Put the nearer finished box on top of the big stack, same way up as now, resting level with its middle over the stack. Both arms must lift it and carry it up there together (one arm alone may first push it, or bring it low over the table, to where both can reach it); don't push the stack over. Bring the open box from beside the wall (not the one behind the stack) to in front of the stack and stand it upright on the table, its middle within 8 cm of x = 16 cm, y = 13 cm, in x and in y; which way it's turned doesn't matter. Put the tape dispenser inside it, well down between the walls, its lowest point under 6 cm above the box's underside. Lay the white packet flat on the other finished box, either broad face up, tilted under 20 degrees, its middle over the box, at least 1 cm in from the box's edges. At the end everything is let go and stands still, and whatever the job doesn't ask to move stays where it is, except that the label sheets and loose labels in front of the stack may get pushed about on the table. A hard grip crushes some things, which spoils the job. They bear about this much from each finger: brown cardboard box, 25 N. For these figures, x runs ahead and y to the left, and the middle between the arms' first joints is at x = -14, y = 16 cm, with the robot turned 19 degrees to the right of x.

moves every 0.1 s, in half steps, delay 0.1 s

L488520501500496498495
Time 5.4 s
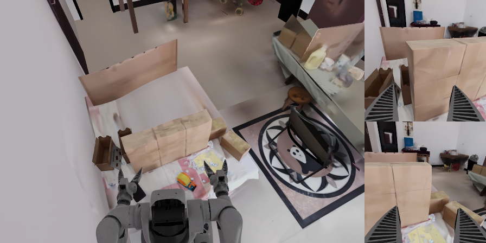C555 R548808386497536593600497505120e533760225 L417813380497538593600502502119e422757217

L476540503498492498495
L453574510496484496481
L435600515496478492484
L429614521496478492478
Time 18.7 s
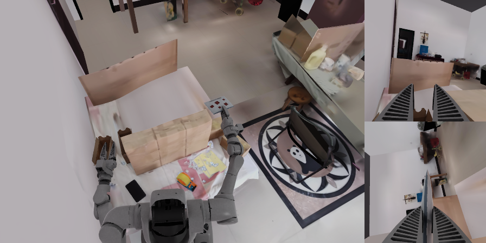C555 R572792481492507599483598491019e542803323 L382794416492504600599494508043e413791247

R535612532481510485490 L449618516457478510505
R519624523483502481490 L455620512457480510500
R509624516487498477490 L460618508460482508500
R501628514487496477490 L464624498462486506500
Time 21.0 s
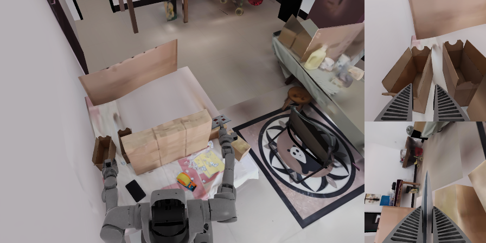C555 R576853490500532595516594469019e547799335 L364854414467556576594517528047e404799267

R495528512 L476562549478496493500
R498526510 L471560557484498495495
R500518508 L473550559490498498495
R500510506 L475548555496498498491
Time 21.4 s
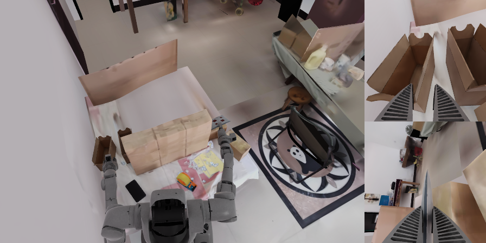C555 R575858492500532595516594469019e547796339 L359867422468567567594518528044e399801283

R500506502 L473540557500500500494
L478532545500502500488
L482522537502500500490
L489512524502500500491
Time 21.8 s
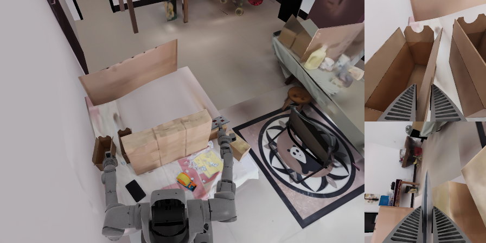C555 R575859492500532595516594469019e547795340 L354877432468568566594518528026e397800294

L495504514
R500500500500500500518 L500500508500500500482
R500500500500500500518 L502498506500500500484
R500500500500500500512
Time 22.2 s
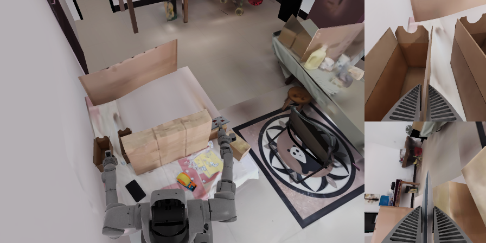C555 R575859493500532595516594469029e547795340 L354878433468567566594518528007e396800296

hold
hold
hold
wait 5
R501496488 L511486488500498496500
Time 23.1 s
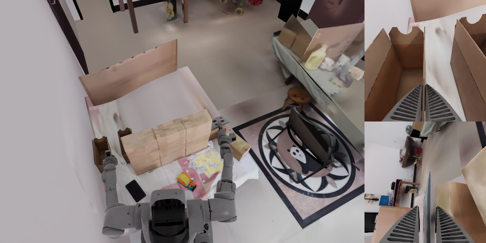C555 R575859493500532595516594469035e547796339 L354877434468567566594518528004e397800296

R501494476 L523472479502494492500
R498494448498498500500 L544460452506494492500
R493492426498496498500 L565456427508496492500
R486492413494490492505 L571476399508500498500
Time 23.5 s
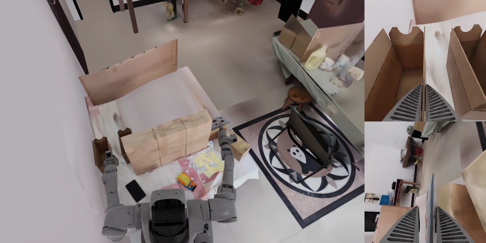C555 R576854485500531595518594470035e548801329 L362868426468566568594512532004e402801285

R482496409491486488505 L569492385512504507500
R482492407489478481512 L570498381514508511500
R478492405487472475510 L566498377514508511500
R476492405487470471515 L564498377514508511500
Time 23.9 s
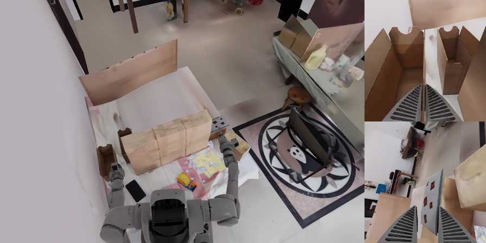C555 R571851468490538592534588467048e554805311 L376866405468557576595515529004e411797259

R475492403487468471511 L566498377514506511500
R470496407487466471514 L566498377514506511500
R466498410487466469510 L564496377514508511500
R462502414489466469510e546482450 L564498375512508511500
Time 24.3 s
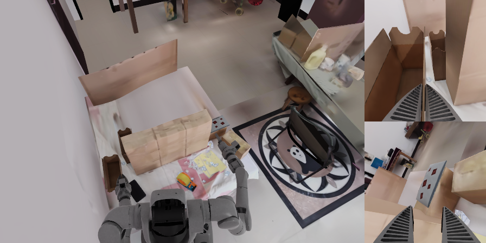C555 R564849451479548585559576472066e565803298 L390864383468546583595520525004e418783236

R458504418491464472506 L566496377514508511500
R454510422493462474506 L566494381514508511500
R453512426495462474500 L567494385512508511500
R449516426497462474505 L574496405508510506500
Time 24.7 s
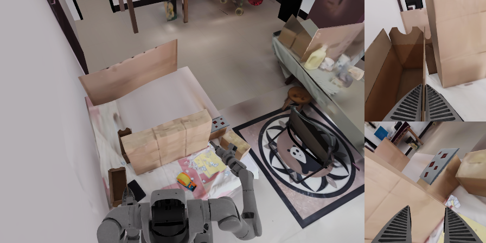C555 R556849438469555577576563485073e574800291 L402863363470536588594525522004e421772226

R443520427497462474500 L582498424504512502500
R441522427497462474506 L590496452498516498500
R443520429497460474500 L597498473492520494500
R443520427497460474505 L608500501484524489500
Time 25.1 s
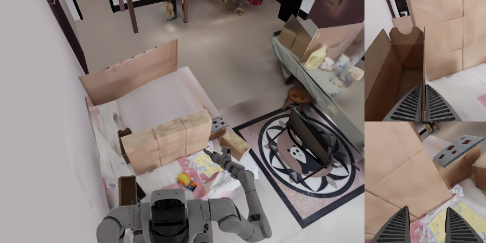C555 R545852424460562568587548507080e582794286 L420863350479535591596526513004e422766222

R445518429497460474500 L613506517479526487500
R443518429497460474505 L615506531475528487500
R445518431497462474500 L614508537473530487500
R445516429497462476506 L602512545472534491500
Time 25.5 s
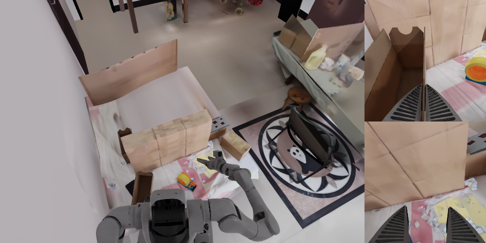C555 R532856409455572553589530535086e591787287 L448865355504553585598515487004e422765222

R447514431497462474500 L592516552472538495500
R447514433497460474505e519484531 L573518555474536497500e492578552
R451510442499460474500 L560518555478532497500e487592569
R449508444501462474505 L536518542486520497500
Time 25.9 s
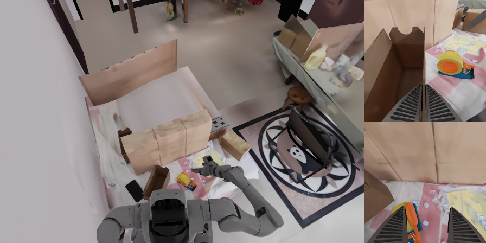C555 R522859396455580541581517555091e595784291 L464870362524567571592507462004e420774227

R450506446501462474500 L519518531494512500500
R454502452501464476505 L509522514498506502500
R462498464503468478500 L504522504
R475496479503478484500e501492554 L502516500
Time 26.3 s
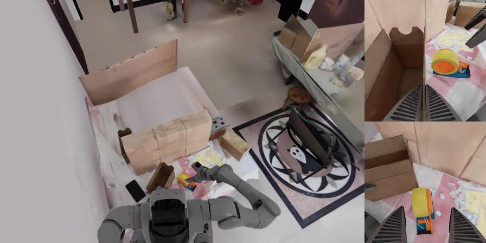C555 R510863381461588527564505577098e596783302 L468875366529571565589505455004e418783236

R482494493504486490500e508486544 L502506504
R500492510504494494500 L500500504
R500492508
hold
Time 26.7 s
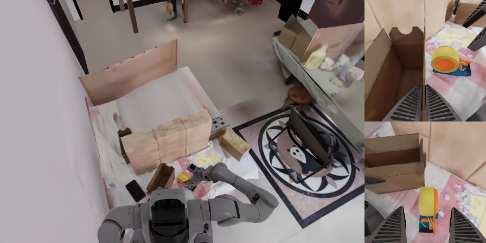C555 R507862380463589526559501581098e596783308 L468876367529570565589505455004e418783236

hold
hold
hold
hold
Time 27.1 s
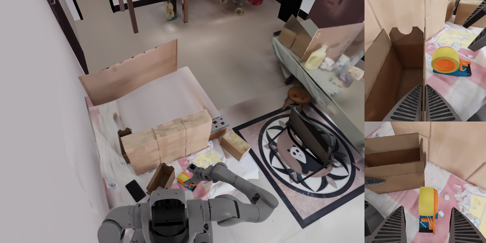C555 R508862380463589526559501581098e596783308 L468876367529570565589505455004e418783236

hold
hold
R496510504 L500502500500500500531
R490520506 L500502498498500500531
R479536511500500502494 L500500498498500500517
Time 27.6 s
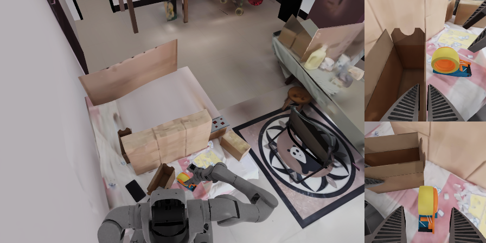C555 R508864380464590526559501581098e595783308 L468876367529570565589505455024e418783236

R471548519502502502494e487512517
R469552523502502502489e481516521 L504494504502500500500
R472548533502502500492 L506488508
R471546525502502502493 L519458529508500496500
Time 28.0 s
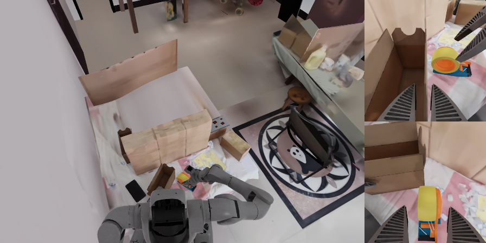C555 R504875382465590526559500580086e592786310 L468876367529570565589505455033e418784236

R469540519 L528434547512500493500
R479526511 L535414562516498491500
R486512507 L539402568518498491500
R492504504e501496514 L517412569519498489500
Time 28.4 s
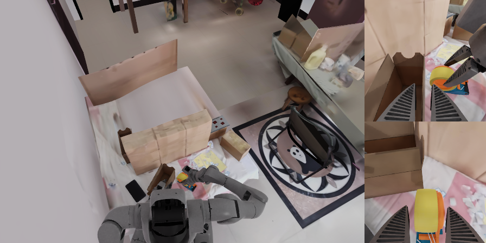C555 R500882385464590527560500580081e588790311 L474861377533562572589505455033e420785238

R492500500e505492514 L495424566519498487500
R500496508502500500494 L449448560519498479500
R500498504500500500494 L411470552517496471500
R498500500500500500488 L398486545515496471500
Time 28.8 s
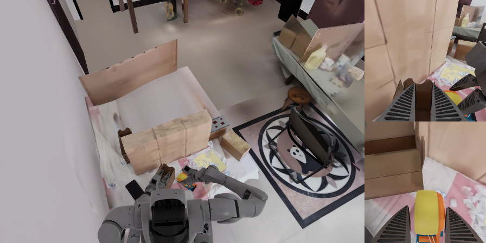C555 R499882385464589527560500580076e589789313 L468849389538548579591498458033e419787240

R498502500500500500488 L396488547513498471500
R498502498500500500488 L400490545513498473500
R498500500500500500488 L406490544513498475500
R498500500500500500488 L434492533511498480500
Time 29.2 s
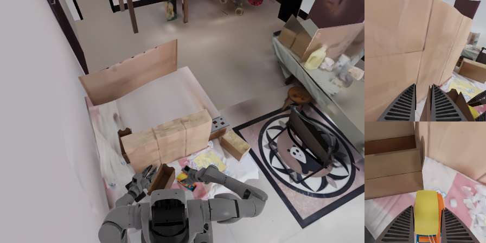C555 R499882385464589527560500580056e589789313 L446847398544532584590483459033e414789244

R500500500500500500488e506492510 L461494522507498488500
R500500500500500500488e506492510 L483496511
R502500502500500500494 L496498506
R502500500500500500494 L502496502
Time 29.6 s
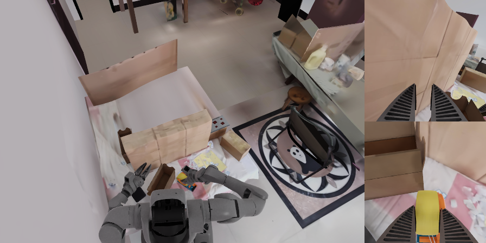C555 R499882385464589527560500580051e589788314 L438846401545525585589477460033e412792248

R502500500500500500494 L502496500
R500500500500500500504 L502496500
L502496500
hold
R504478500
R506456500
R513414513504496500500
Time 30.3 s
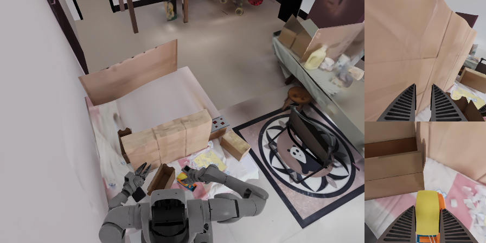C555 R500878386464589527560501580051e591786315 L439846401546525585588477459033e412792248

R517384517504492500500
R522376539510488500500
R521378555514482503500
R519380563516478503500e546416538
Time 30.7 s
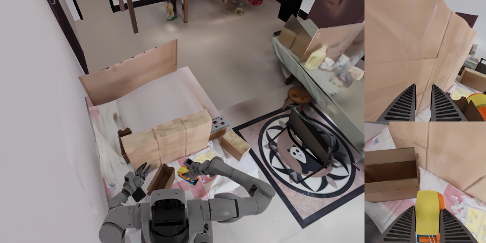C555 R502857390460588527555499584051e596778320 L439846402546525585588477459033e412792248

R519380573518476503500
R505394558516472501500
R492408540514468499500
R469428515510462496500
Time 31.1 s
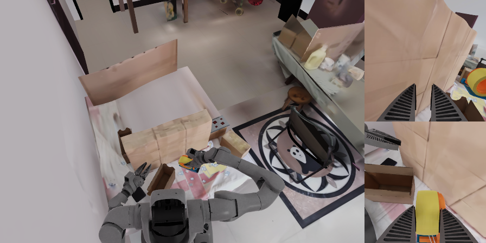C555 R504834400453585526535491593051e602764328 L439846402546525585588477459033e412792248

R456440500508458492500
R433458475505452488500e458506578
R422470464503448484500
R408476452501444484500
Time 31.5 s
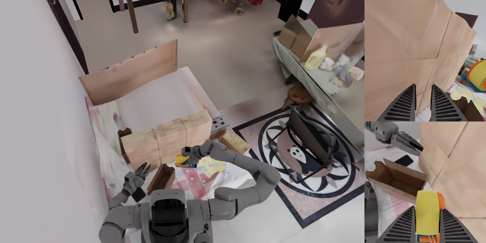C555 R496829396454588513506488599051e598762338 L439846402546525585588477459033e412792248

R408472458505444484500
R408472458505444484500
R406476454505444482500
R406478454505444482500
